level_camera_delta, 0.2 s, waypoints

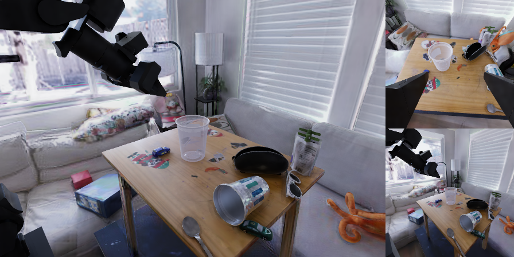R -103 118 522, 57 63 53, 68 -1 -73, 86. Camera 402, 0 39 92, 100 1 0

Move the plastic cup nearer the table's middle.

R502501502500500500500
